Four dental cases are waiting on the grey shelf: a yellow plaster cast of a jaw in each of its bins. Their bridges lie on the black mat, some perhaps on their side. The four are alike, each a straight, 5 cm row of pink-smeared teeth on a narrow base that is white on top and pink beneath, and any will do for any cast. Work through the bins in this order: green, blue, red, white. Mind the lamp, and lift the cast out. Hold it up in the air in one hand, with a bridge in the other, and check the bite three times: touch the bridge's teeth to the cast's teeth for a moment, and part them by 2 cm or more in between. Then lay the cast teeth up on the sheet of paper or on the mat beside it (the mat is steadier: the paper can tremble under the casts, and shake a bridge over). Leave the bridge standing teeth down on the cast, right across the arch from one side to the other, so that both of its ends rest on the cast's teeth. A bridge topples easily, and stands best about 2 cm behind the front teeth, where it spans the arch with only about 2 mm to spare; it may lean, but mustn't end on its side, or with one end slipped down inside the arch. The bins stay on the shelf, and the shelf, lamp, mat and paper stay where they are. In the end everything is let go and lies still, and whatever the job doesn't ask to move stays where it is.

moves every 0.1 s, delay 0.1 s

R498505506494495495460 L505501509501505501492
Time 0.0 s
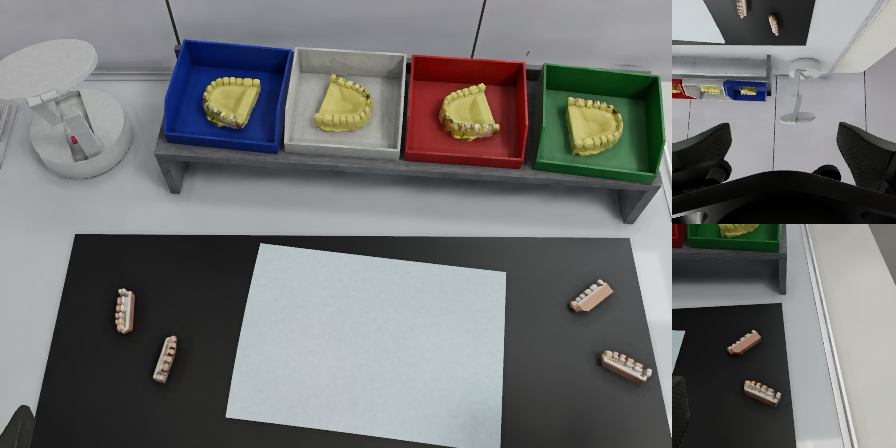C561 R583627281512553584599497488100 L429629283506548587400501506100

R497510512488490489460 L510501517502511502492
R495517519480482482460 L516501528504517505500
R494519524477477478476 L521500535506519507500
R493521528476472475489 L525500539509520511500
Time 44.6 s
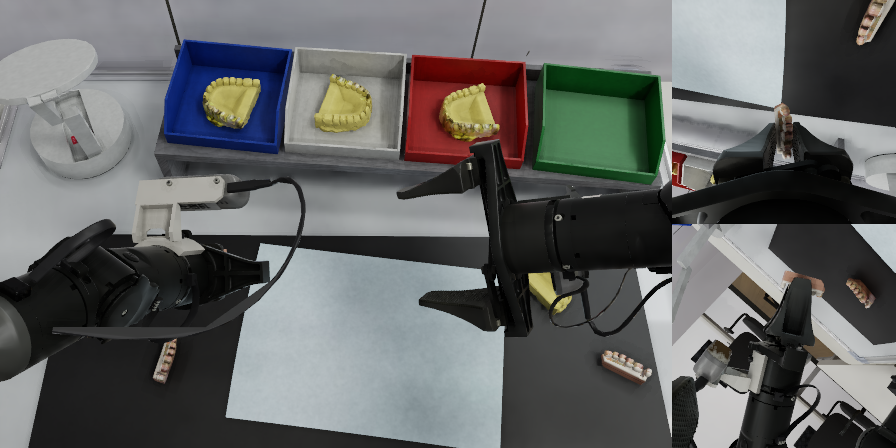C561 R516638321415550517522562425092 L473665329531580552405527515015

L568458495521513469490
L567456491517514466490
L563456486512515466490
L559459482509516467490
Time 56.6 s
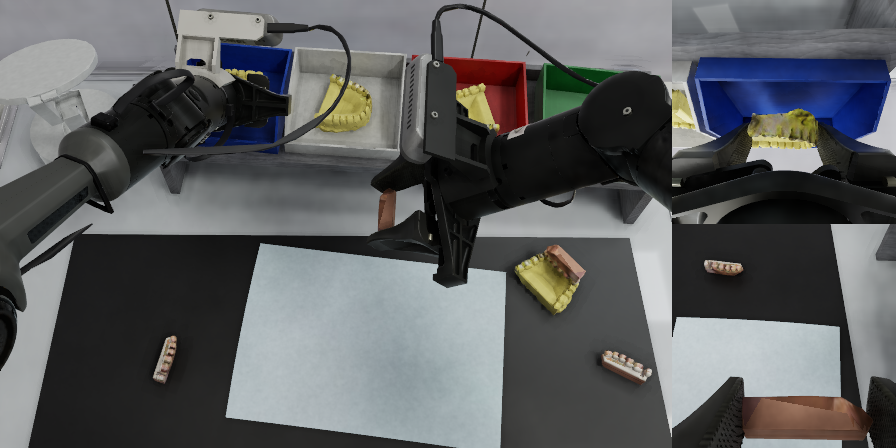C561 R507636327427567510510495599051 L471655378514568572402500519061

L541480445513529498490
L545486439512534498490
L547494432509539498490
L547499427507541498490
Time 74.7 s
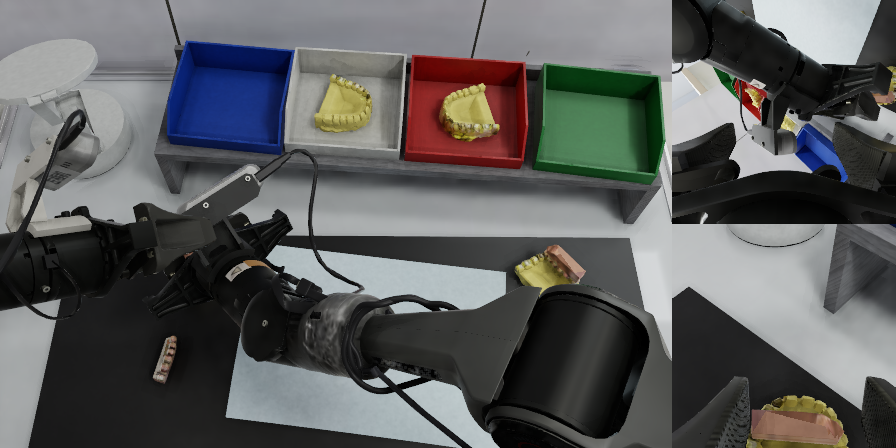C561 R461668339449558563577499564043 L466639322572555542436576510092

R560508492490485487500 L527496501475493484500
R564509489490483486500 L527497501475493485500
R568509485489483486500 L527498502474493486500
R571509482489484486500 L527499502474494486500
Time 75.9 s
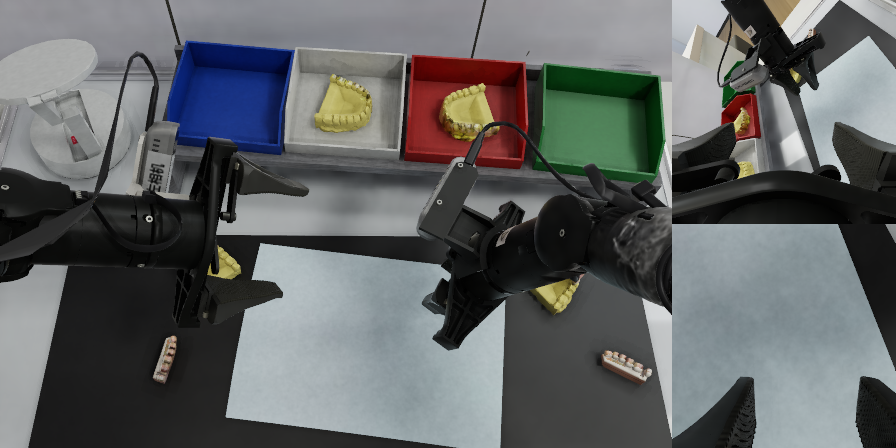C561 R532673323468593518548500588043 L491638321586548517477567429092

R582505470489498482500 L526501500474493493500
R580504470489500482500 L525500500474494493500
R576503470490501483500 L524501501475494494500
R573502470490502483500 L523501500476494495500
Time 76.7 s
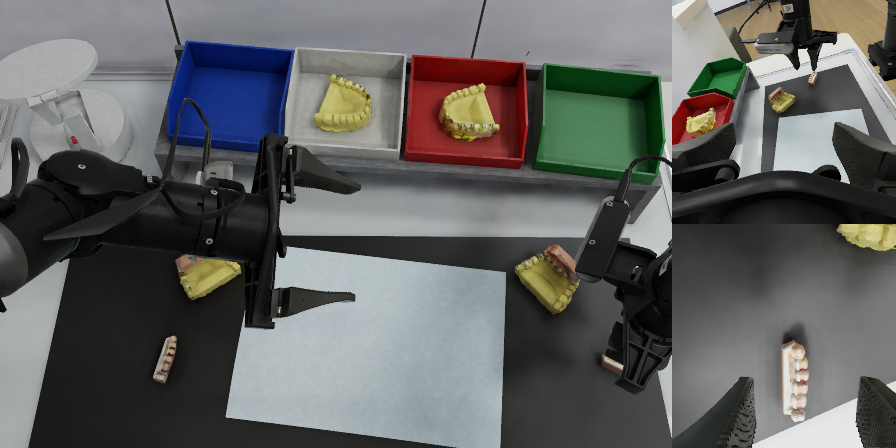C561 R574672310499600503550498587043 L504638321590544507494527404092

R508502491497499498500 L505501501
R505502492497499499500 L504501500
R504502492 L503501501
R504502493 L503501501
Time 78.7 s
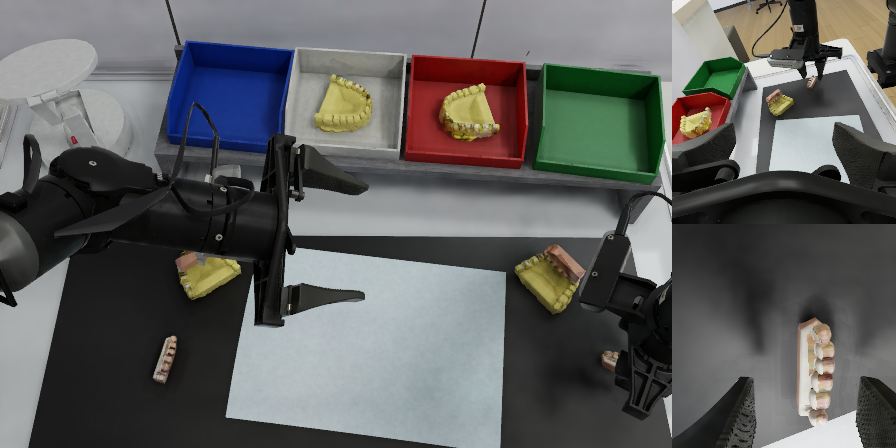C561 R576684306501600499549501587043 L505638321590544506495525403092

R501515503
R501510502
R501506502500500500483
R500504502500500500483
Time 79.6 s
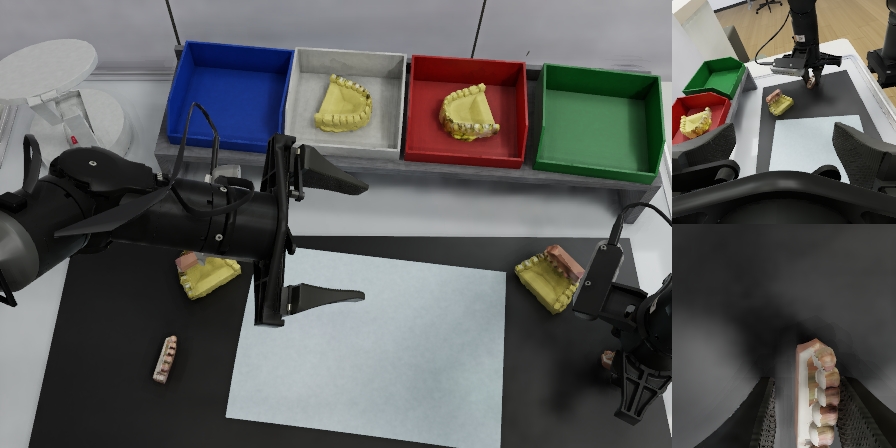C561 R576688307501600499549501587026 L505638321590544506495525403092

R500502502501500500480
R500502502500500500491
R500502501500500500491
R500502501500500500491
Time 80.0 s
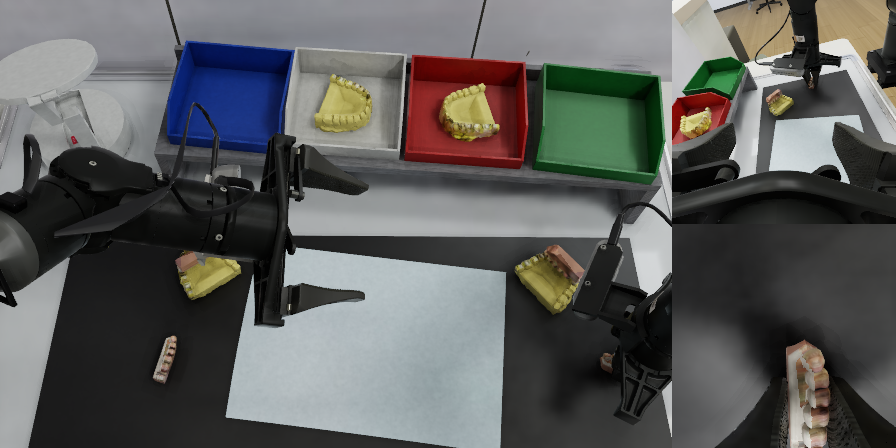C561 R576688307501600499549500587016 L505638321590544506495525403092

R500496501
R500491501
R500481502
R500472503
R486467507503506505490
R472466510504512511490
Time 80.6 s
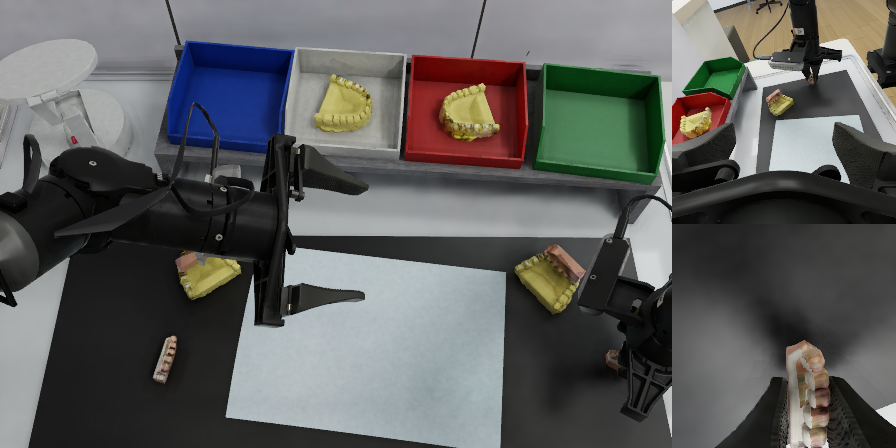C561 R576681307500600499550500587016 L505638321590544506495525403092

R454466513503519518490
R442465516503523524490
R434462517501525528490
R429460517500526531490
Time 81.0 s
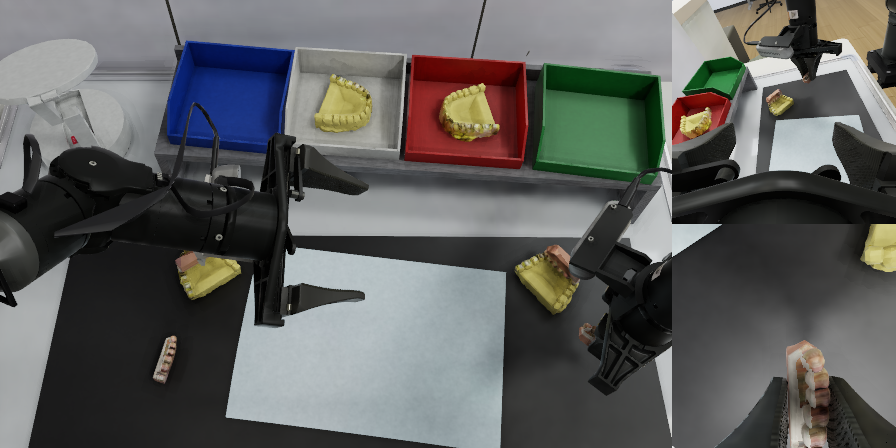C561 R561671311480598505567510574016 L505638321590544506495525403092

R426458517498526533490
R425457517496526534490
R427455516493525535490
R429453515490524535490
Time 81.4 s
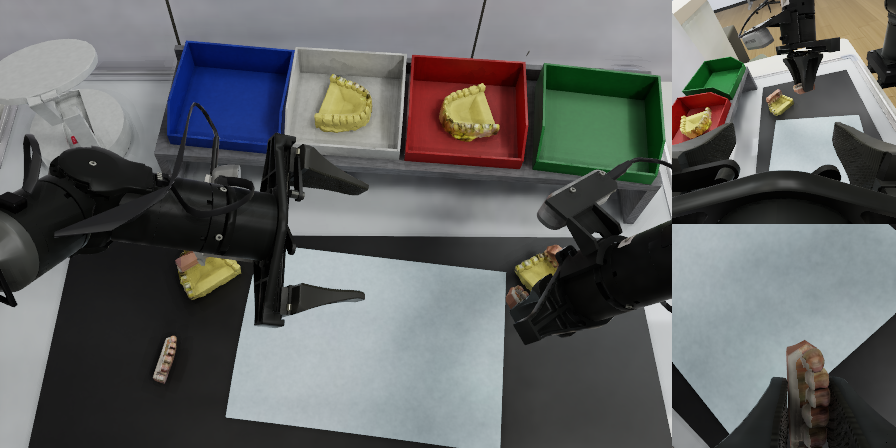C561 R539660316450586511577538551016 L505638321590544506495525403092

R433453514488522534490
R436455513487520533490
R445461511486517529490
R452465510487515526490
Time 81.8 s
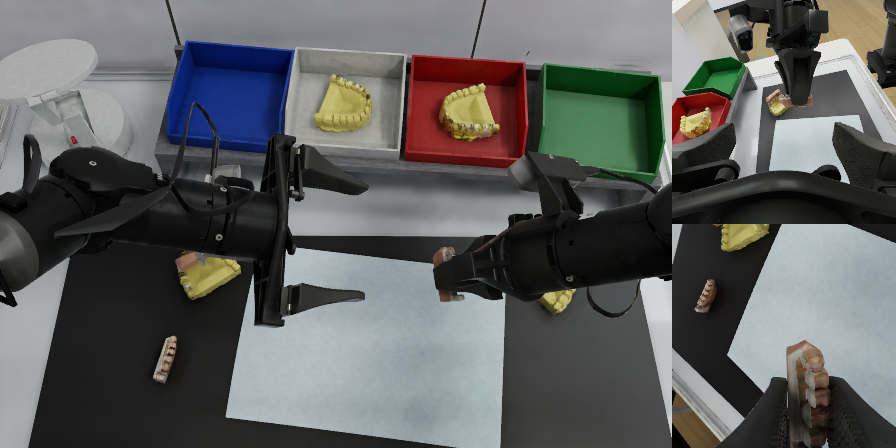C561 R519648320427566516568569527016 L505638321590544506495525403092

R469476508491509517490 L508504500
R483485506496505510490 L516508501
R492491505499502504490 L521511502
R495494503 L522511504501500500500
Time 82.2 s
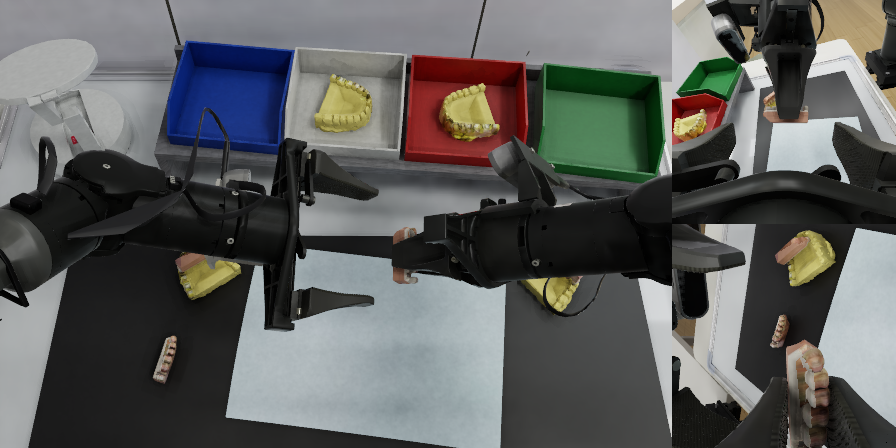C561 R513643321420557518560578516016 L509640320590544505493524403092

R495495503 L519509504
R495495503 L515507504
R495494503 L508504503
R495494503 L504501503
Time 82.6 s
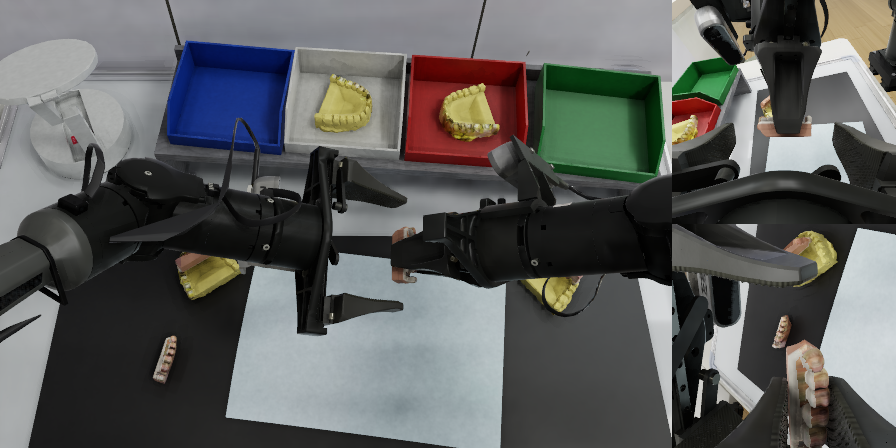C561 R513643321420557518560579515016 L514643321590544504493524403092

R496495503 L501500503
R496495503 L500499503
R496495503 L500500503
R496495503 L500500503
R496495503 L500500502
R496495503 L500499502
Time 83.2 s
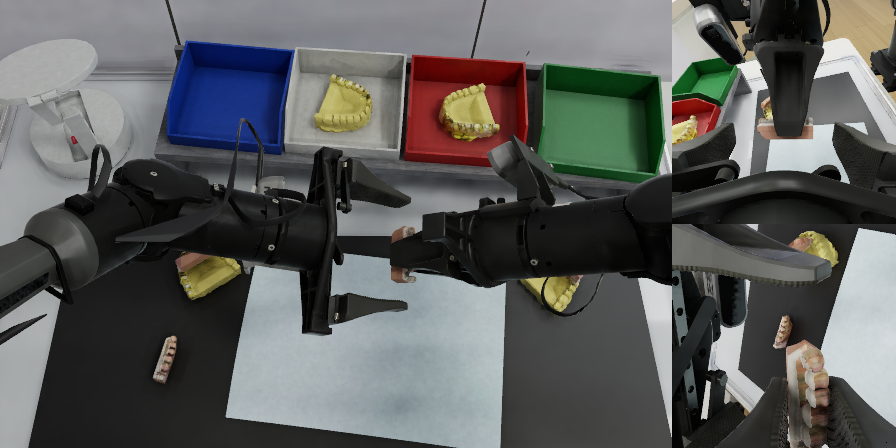C561 R512643321420557518560579516016 L514643321590544505493524403092

R497497502 L500499502
R498498501 L500499502
L500499502
L500499502
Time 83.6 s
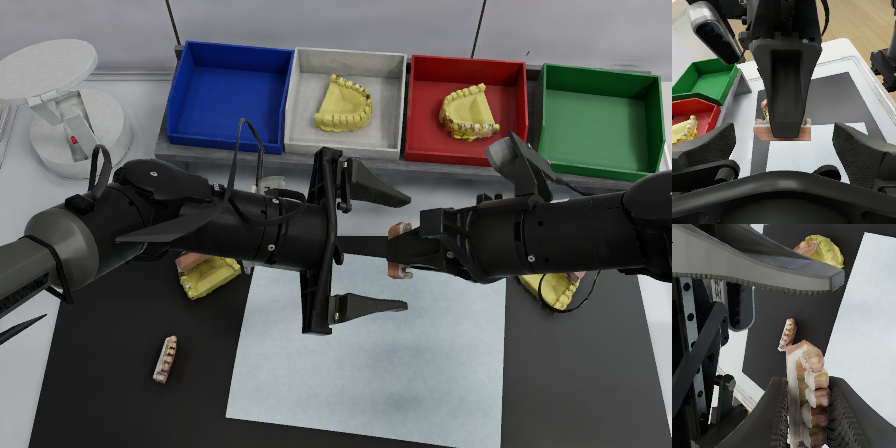C561 R512642322419557518559579516016 L514643321590544505493524403092

hold
hold
hold
hold
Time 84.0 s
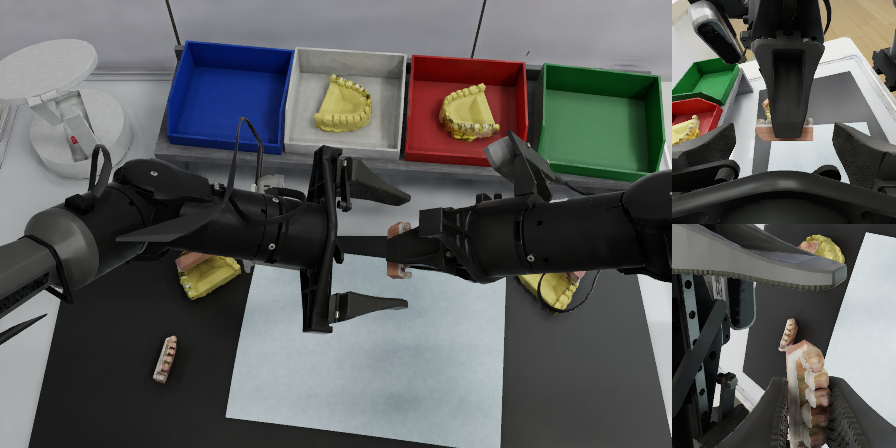C561 R512642322419556518559579516016 L515643321590544505494525403092

hold
L500500500501499500468
R500500499 L500501500502498500468
L500501499502499500481
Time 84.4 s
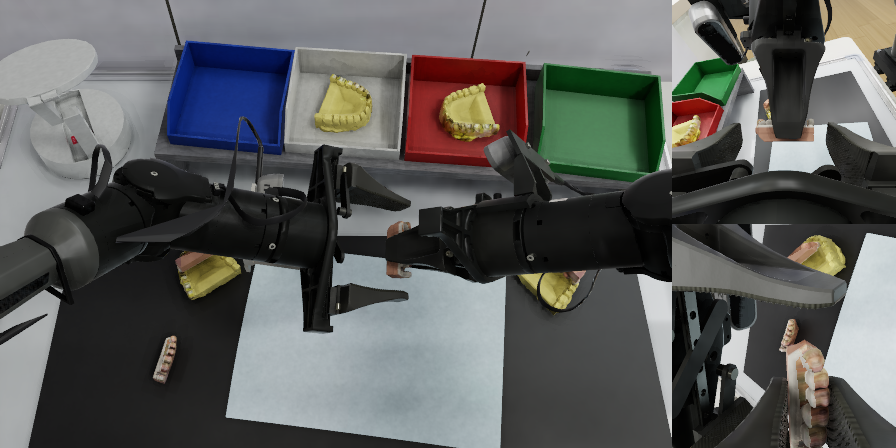C561 R512642322419556518559579516016 L515643322590544507494526404063

L499501498
L499500497500500500480
L499500497500500500480
L499500498500500500489
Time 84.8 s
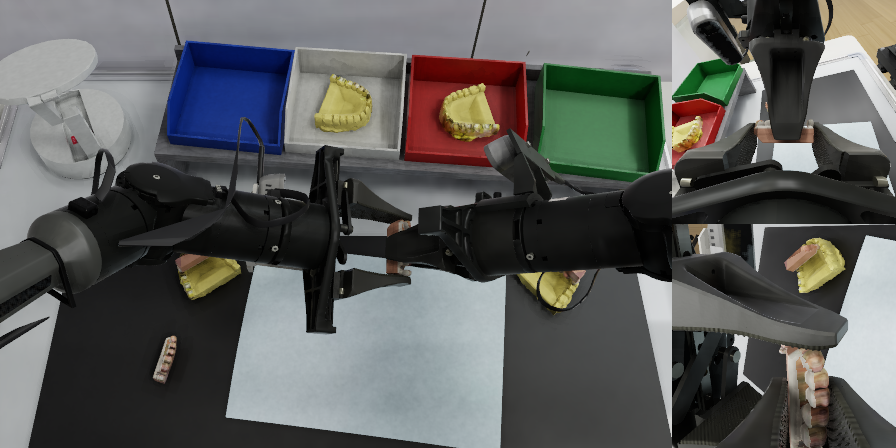C561 R512642322419556519559579516016 L515644322590544507494527404051

L498499498500499500490
L498499498500499500490
R500500498500499500529 L499500498
R500500499500500500529 L499499498
R500500499500500500521 L499500498
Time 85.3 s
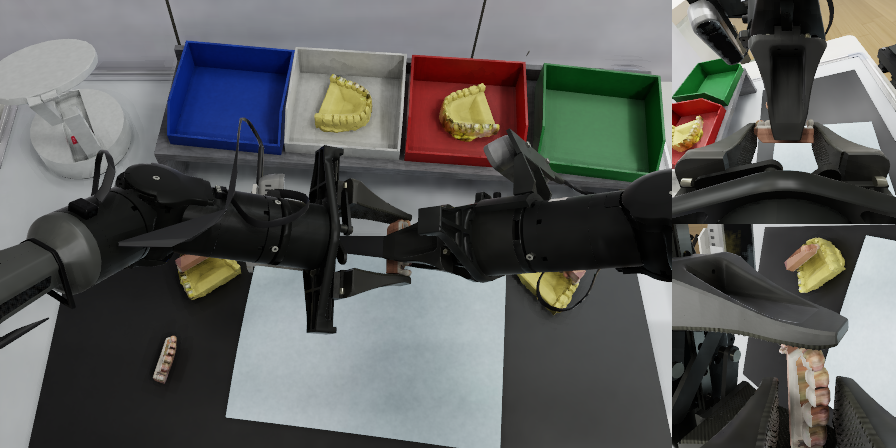C561 R512642322419556518559579516041 L515644322589544508495527404051

L498499497
L498499497
L498500497
L498500497
R506497498 L498499497
R511493497 L498499497
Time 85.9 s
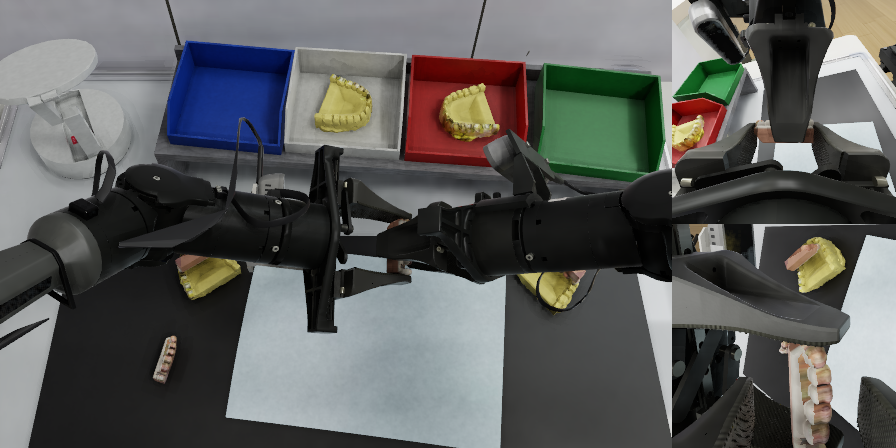C561 R512641322419556518559579516044 L515644322589544508495527404051

R520488495 L498499497
R527485494 L498499497
R527489499499500496532 L496501497507502506490
R523494503499501492532 L494504498515503512490
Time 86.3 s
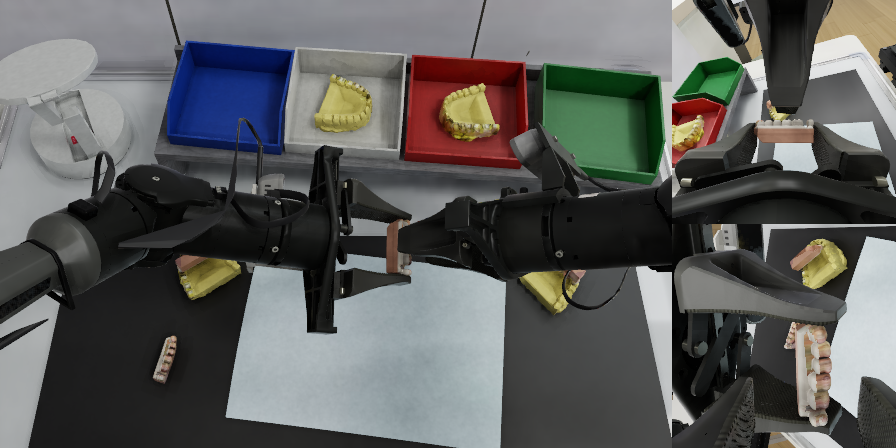C561 R518637320419556519559580515057 L515643322589545509495528404051

R519498511500502489518 L491506500526506520490
R517499517501503487500 L489508501533508524490
R515502522501504486500 L488507504539510527490
R515504526502506485500 L487506505542512528490
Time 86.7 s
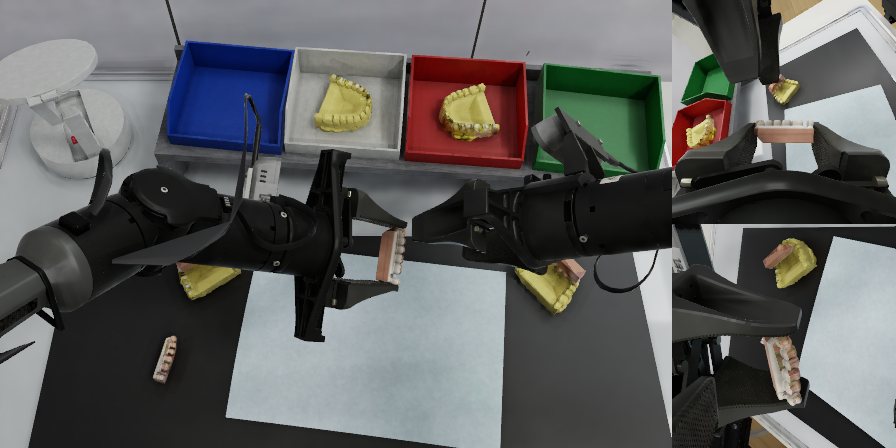C561 R523636323427565519568572513075 L512646321578560518478554419051

R514508529502507484500 L486506506545515529490
R512509531503507483500 L485505507547516529490
R511510532503507483500 L485504508548519528490
R511509533504507484500 L487502508549521527490
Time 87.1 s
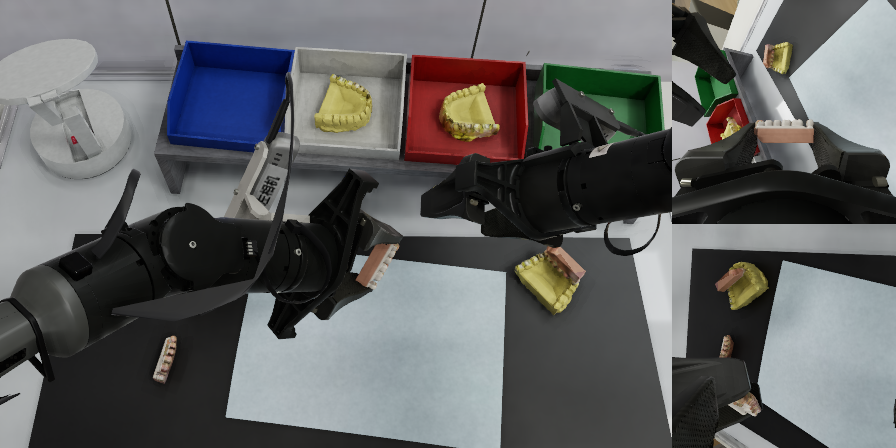C561 R526638331440576524580560509075 L508648322564568536446573458051

R511509534506508484500 L489501507549524526490
R511508535507508484500 L492499505548526525490
R510507536508508485500 L494497503547528523490
R510507537508507485500 L495495502545529521490
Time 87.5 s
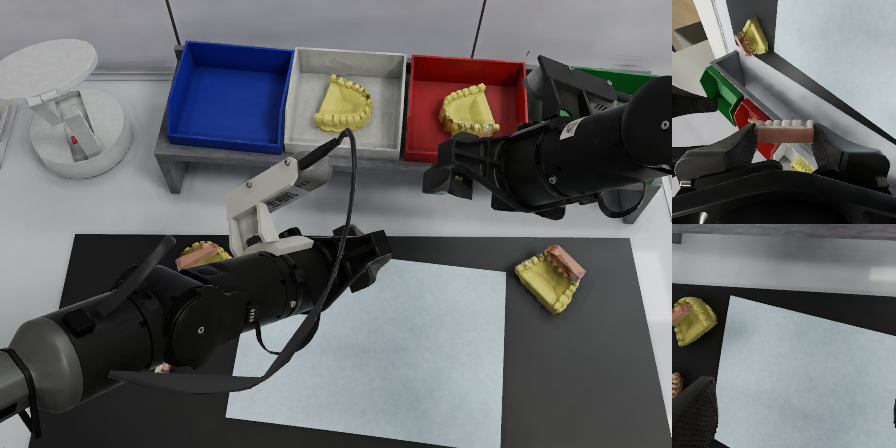C561 R529642339456584531589545505075 L504650323559562552423562513051

R509506537509507485500 L497494499543531518490
R509506537509506486500 L499493495539532515490
R508505536510506486500 L500493492535532512490
R507504536511506487500 L500494489532532510490
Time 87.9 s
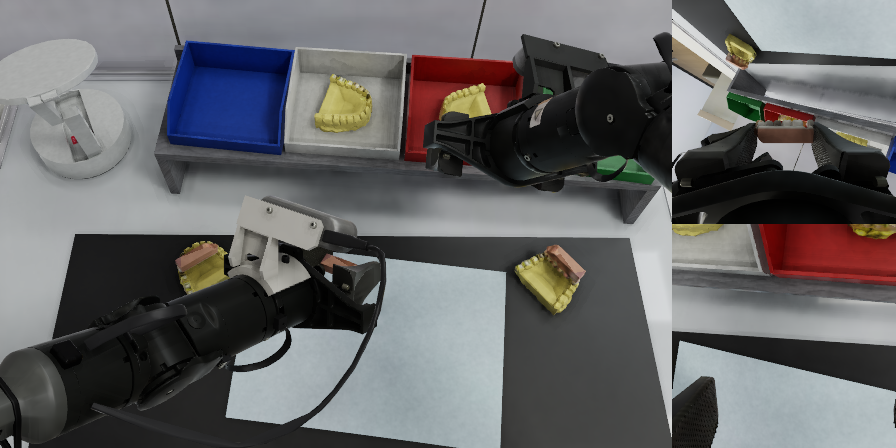C561 R531645349472588538595530502075 L503650322567551554427530562051

R506503536512505487500 L500494486528531507490
R506502537512504487500 L499494483525531506490
R505502536512504488500 L498495481522530504490
R505501535513503489500 L497496479519530503490
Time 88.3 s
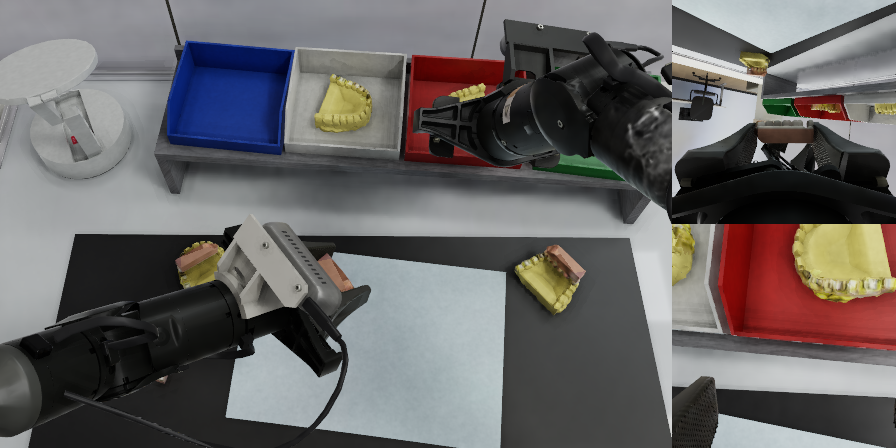C561 R534647358487587548599516499075 L502648318580542543451505587051

R504501533513502489500 L496497478515528502490
R503500532512502490500 L495499477512527502490
R502499528511501492500 L494502478509524502490
R501498525510501493500 L494503481507521502490
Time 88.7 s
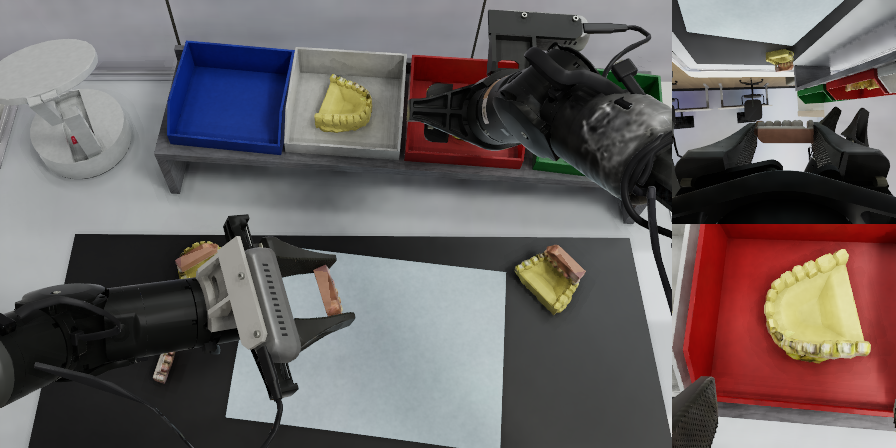C561 R535649366499583556600504496075 L500647312589538525478489597051

R499497519507500496500 L497502488504514501490
R498496513505499498500 L499501494501508500490
R497496509504498499500 L500501498500503500490
R498496508503498499500
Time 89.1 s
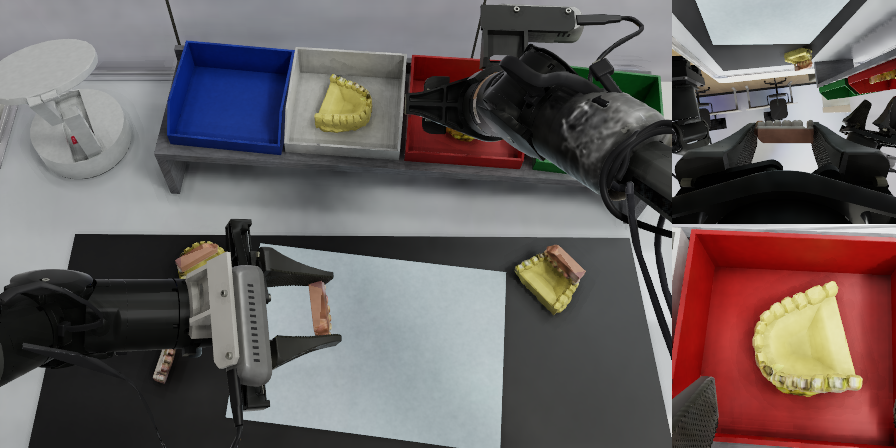C561 R536650369502581559600501496075 L498647309591538516488485598051

R498496507503499499500
R498496507503499500500
R498496506503499500500
R498497506503499500500
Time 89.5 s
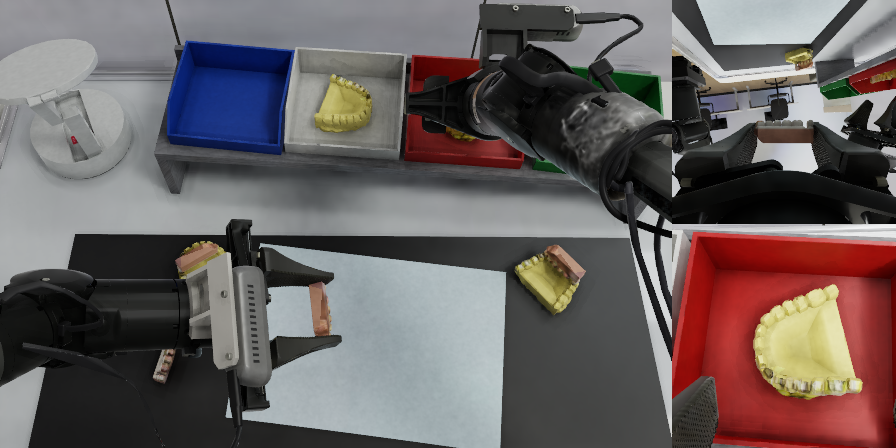C561 R536650369502580559600500496075 L498647309591538516489485598051

R498497506503499500500
R498497506503498500500
R498497506502498499500
R498497506
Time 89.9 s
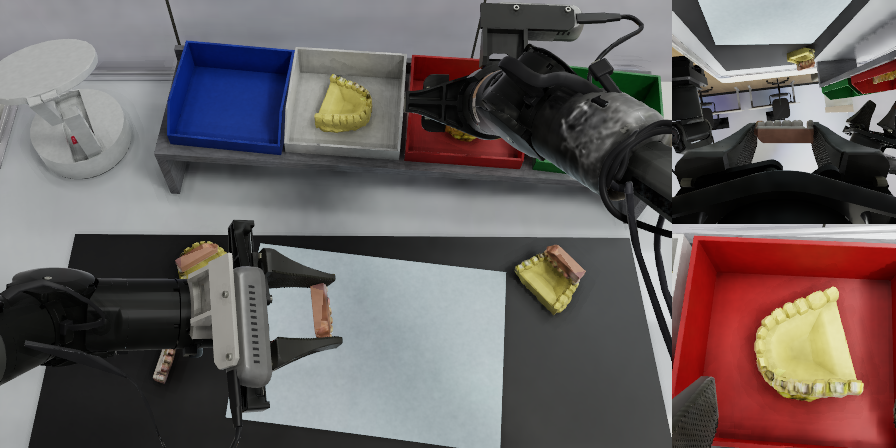C561 R536649369502580560600501496075 L499647309591538515490485598051

R499498505
R499498505
R499498505
R499498505
R499498505
R499498505
R499498505
R499498505
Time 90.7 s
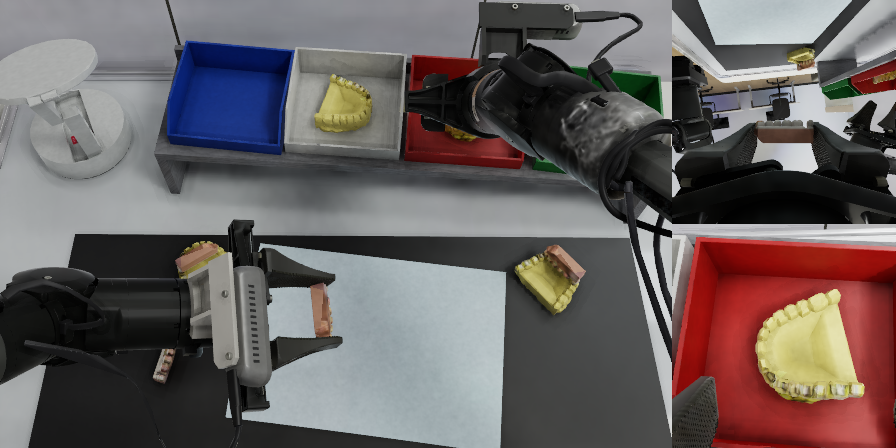C561 R535649370502580560600501496075 L499647309591538515490486598051

R499498504
R500498502
R500499502
hold
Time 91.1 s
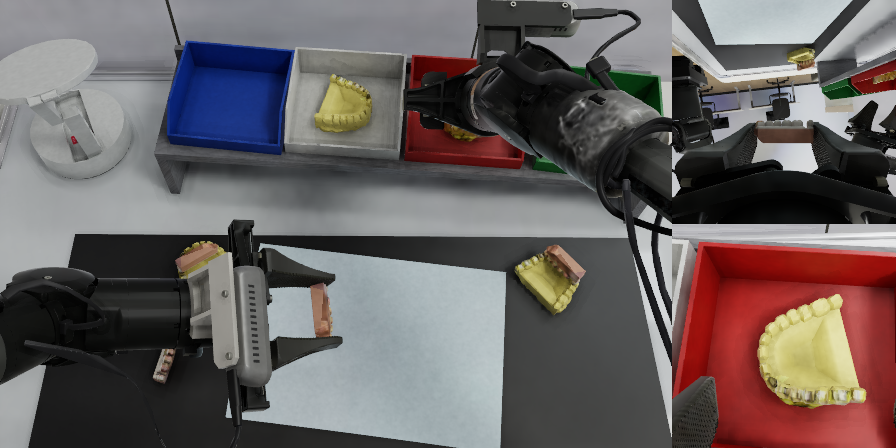C561 R535649370502580561600500497075 L499647309591538515490486598051

hold
R500499501
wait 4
R500512510
R500525518
R501532522
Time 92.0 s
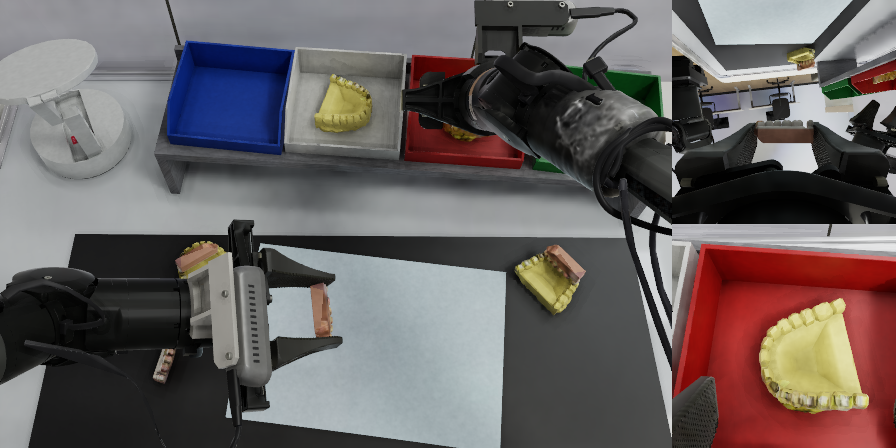C561 R534652372501579561600499499075 L499647309591538515490486598051

R503532522499501501500
R503523518
R503516515
R502508510
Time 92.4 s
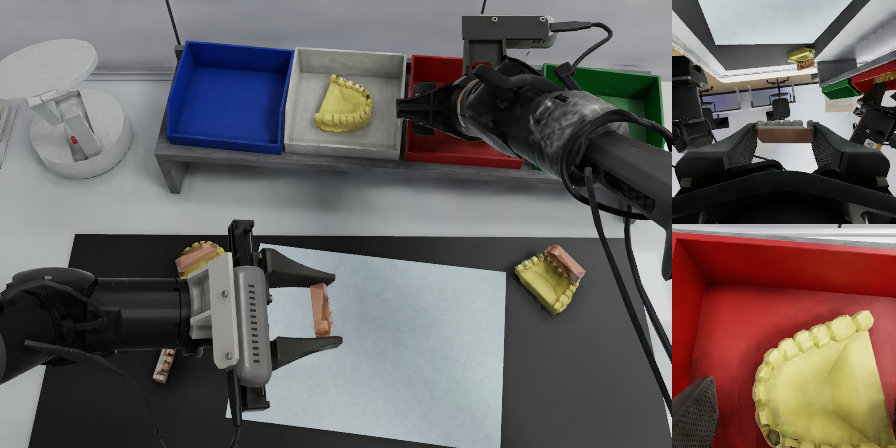C561 R534662378501580560600500499075 L499647309591538515490486598051

R503504507
R503501505500501500494
R504500504500501500494
R504499502
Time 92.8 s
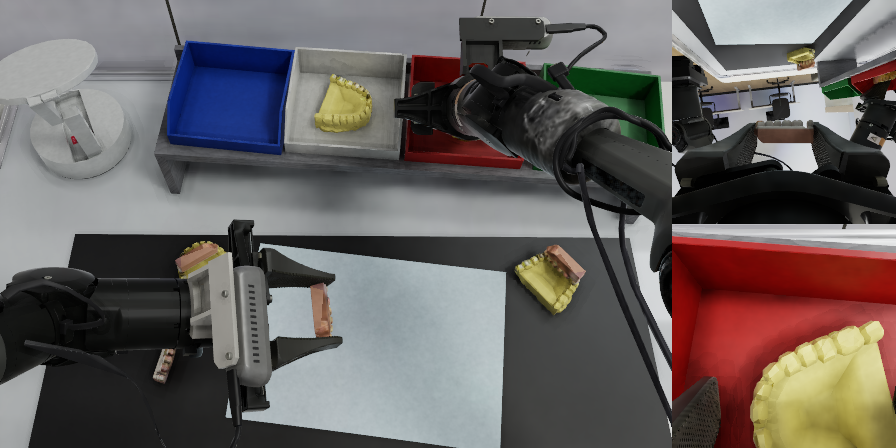C561 R534663379501580560600500499070 L499647309591538515490486598051

R504500501
R504500501
R504500501
R504500501500501500477
R504500501500501500477
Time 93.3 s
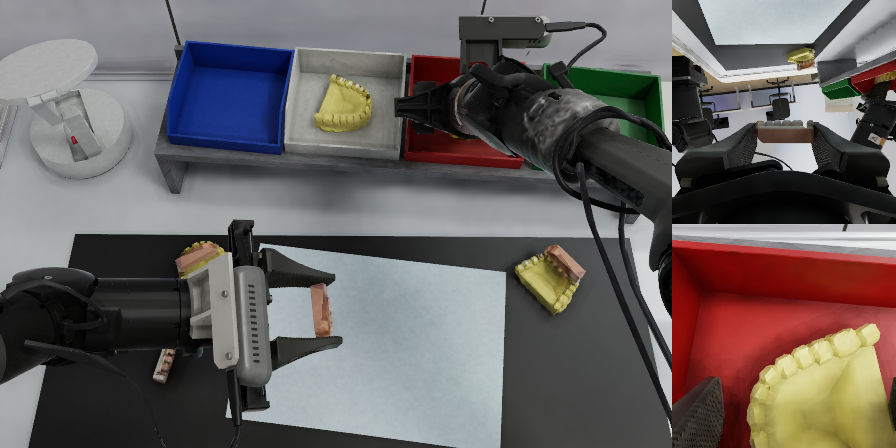C561 R534663379501580560600500499059 L499647309591538515490486598051

R503500501500501500488
R503500501500501500489
R502500501500501500489
R502494500
R502489500
R502480500
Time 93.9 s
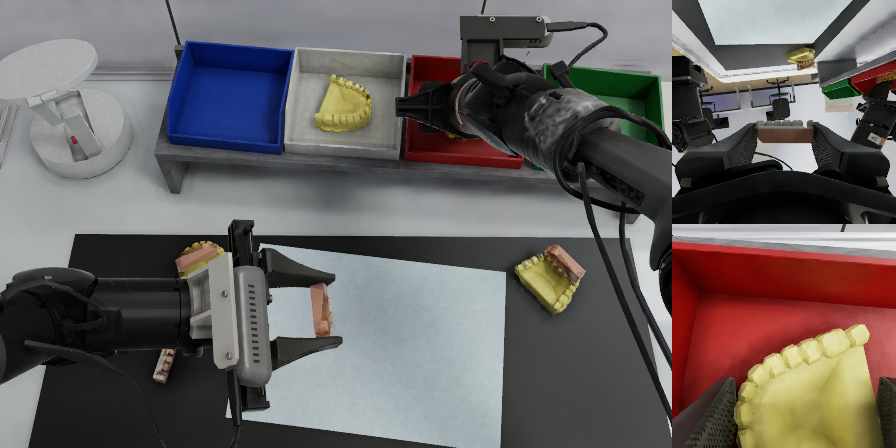C561 R534663379501580560600499499059 L499647309591538515490486598051

R502472499
R497473488497493497490
R492477478494485494490
R484487464491473490490
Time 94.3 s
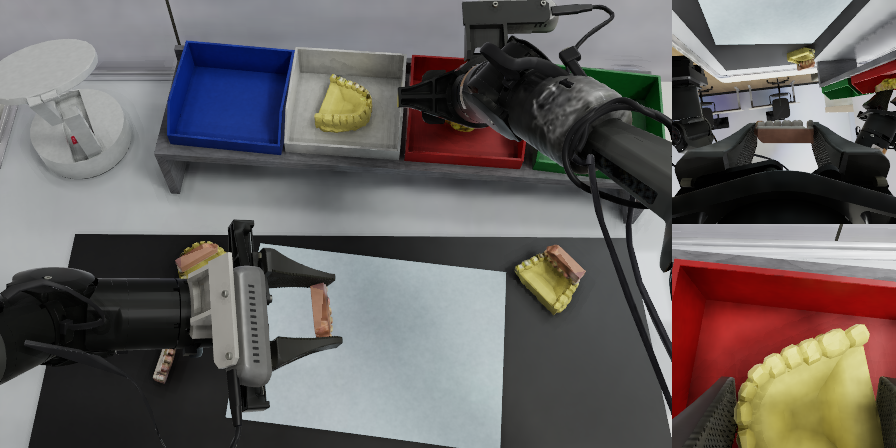C561 R534657377501582558600496505059 L499647309591538515490486598051

R478494455489466489490
R473500446488459489490
R471505442488455489490
R469506439490452492490
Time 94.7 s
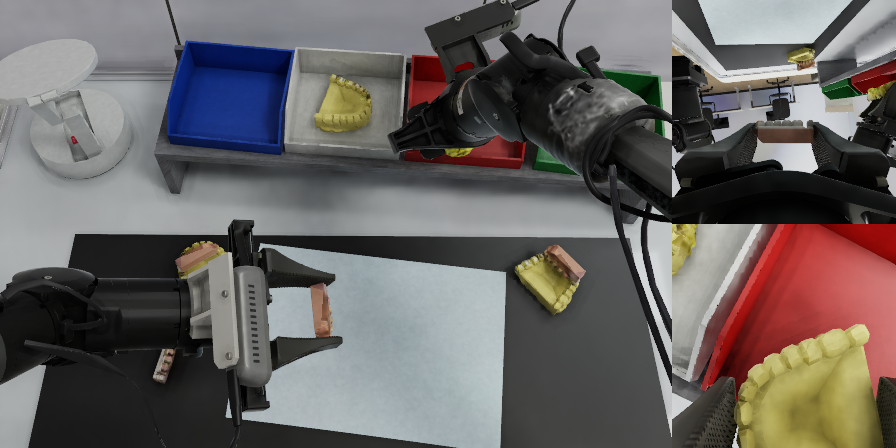C561 R527656363489589545587487547059 L499647309591538515490486598051

R468506438491450494490
R467506437493449498490
R466506436495448500490
R466506436497449504490
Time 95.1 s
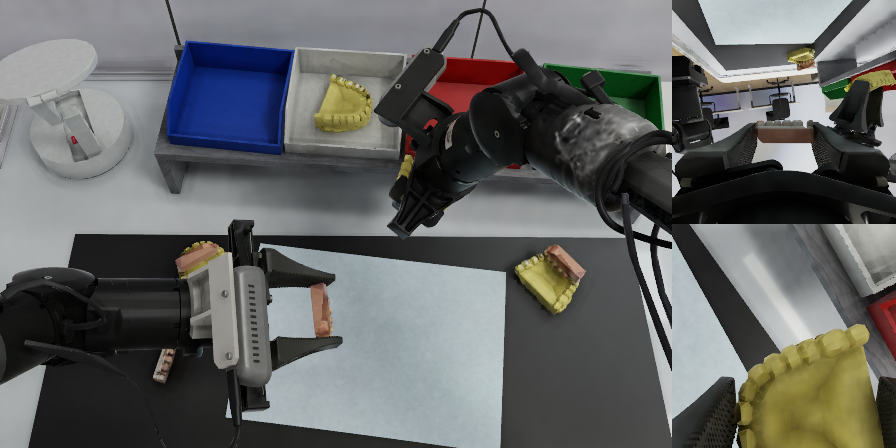C561 R517659344473593526547490588059 L499647309591538515490486598051

R466505437498451506490
R468503440500454508490
R470502443501457510490
R475501450501464510490
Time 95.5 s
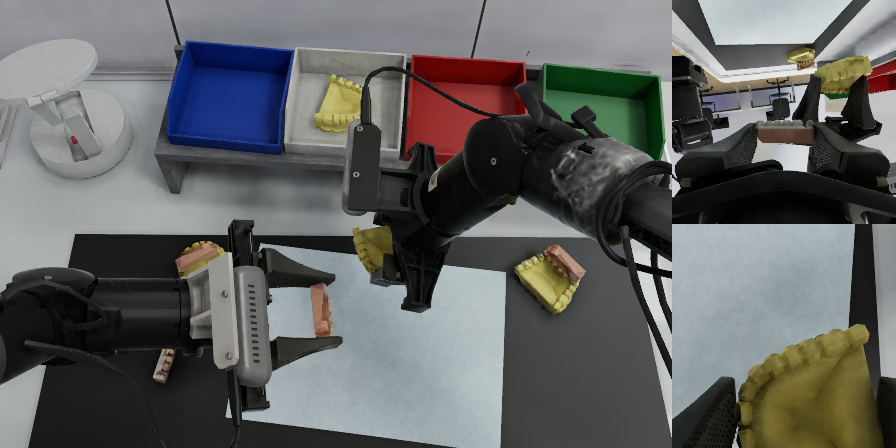C561 R507661326458590507497491600058 L499647309591538515490486598051

R478500455501469511490
R486498469500481508490
R492496481499490505490
R496496489498497502490
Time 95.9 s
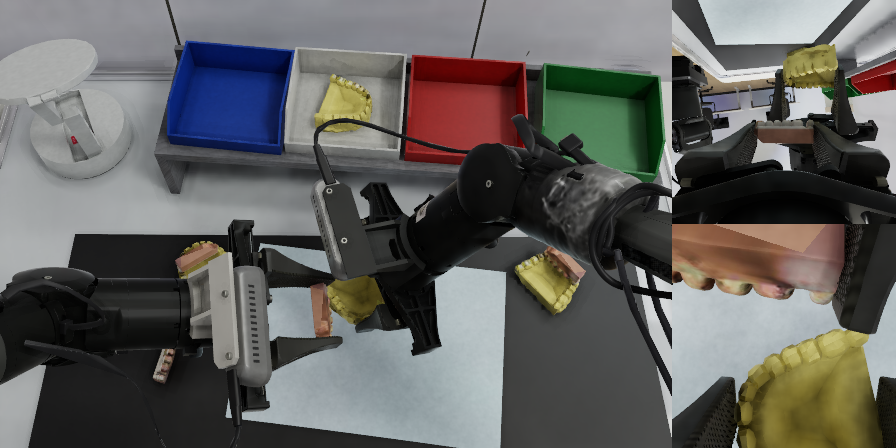C561 R502662317450586497472487595058 L499647309591538515490486598051

R498496492
R498496492
R498496492
R498496492
R498496493
R498496493
R499497494
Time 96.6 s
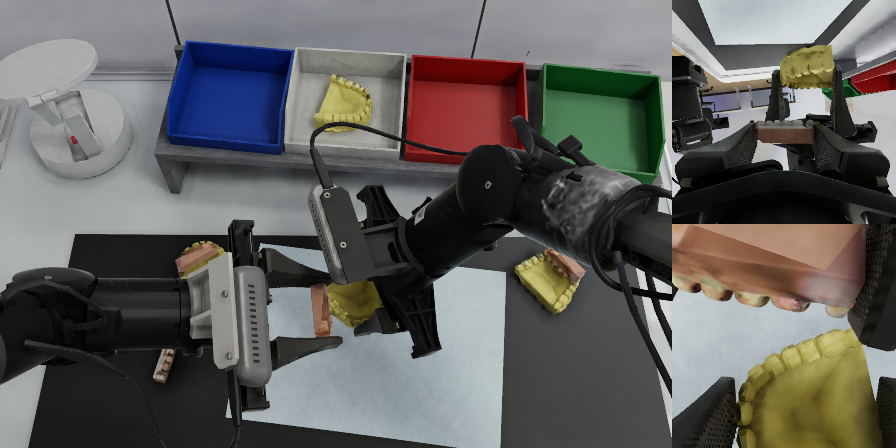C561 R502662316450586496471487595058 L499647309591538515490486598051

R499497495
R498497495
R498497495
R499497495
R499497495
R499497495
R499497495
R499498495
R499498496
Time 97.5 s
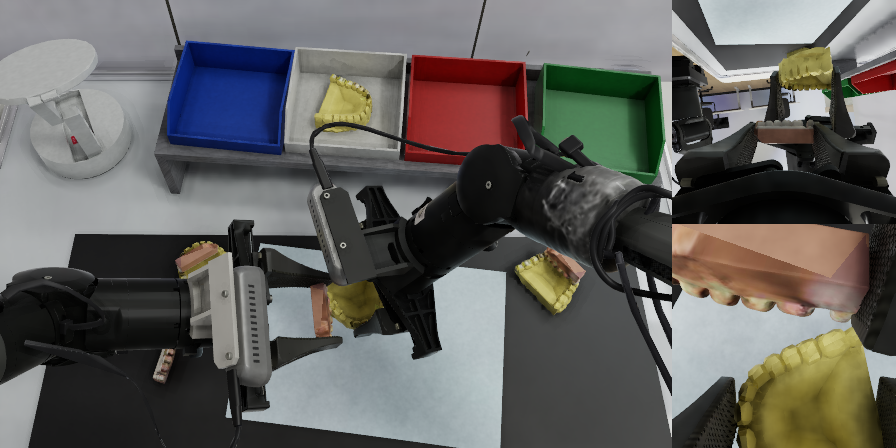C561 R501661316449586496471487595058 L499647309591538515490486598051

R499499497
R499500497
R499500498
R500500498
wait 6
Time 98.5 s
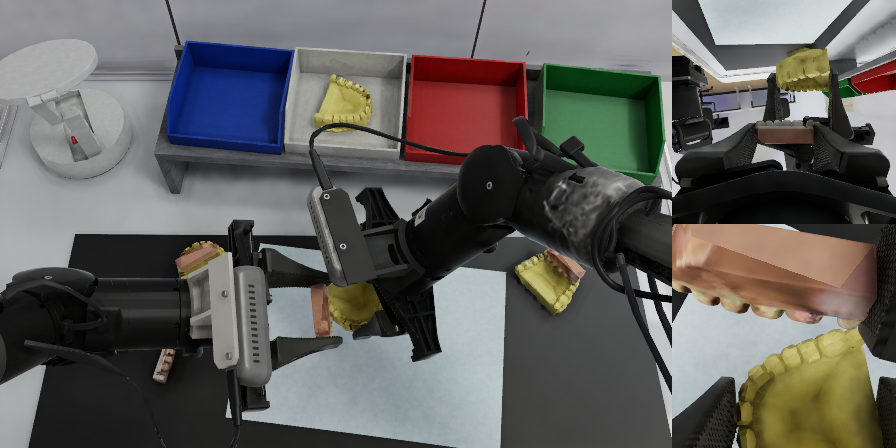C561 R501661315449586495471488595058 L499647309591538515490486598051

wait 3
L503513502500496498490
L505527504500492496490
L504534505501490495490
L504533504501490496490
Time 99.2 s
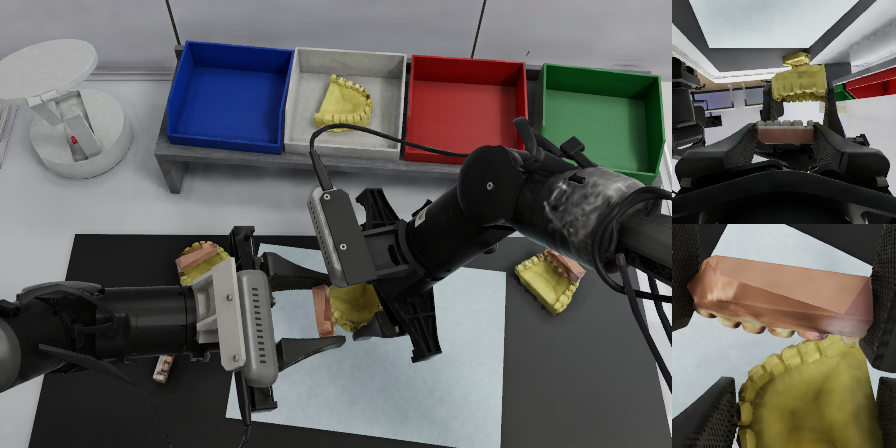C561 R501661315449586495471488595058 L499654310591536521483487598051

L504526503502491496490
L504521502502492496490
R498498501 L501519501500495499490
R496496500 L498517500498497502490
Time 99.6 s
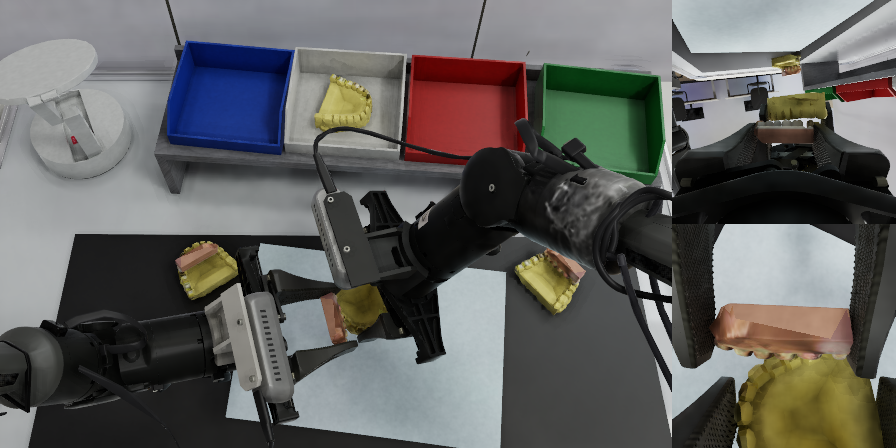C561 R503662315450587495471489595058 L502657311592527529474485595051

R494495499 L497516498497498505490
R494495499 L496516498497498505490
R494495499 L494494493497498505490
R494495499 L492472488497499505490
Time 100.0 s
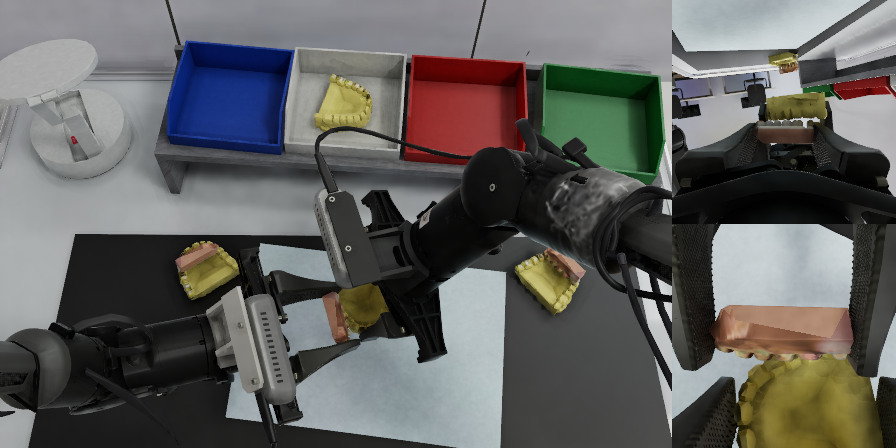C561 R503662315450587495471489595058 L502657312591527530473485595051

R495496499 L491461487496499504490
L494457485498500502490
R503502503 L497472490
R503502503 L499486495
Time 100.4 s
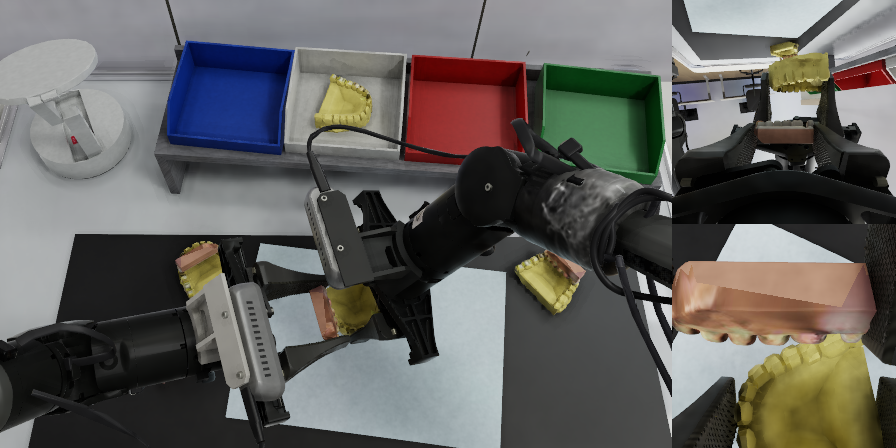C561 R501660314448585494471489595058 L499645308590531531472487595051

R503502503 L501512500
R503502503 L503530505
R503502503 L504539506
R503502503 L503539506
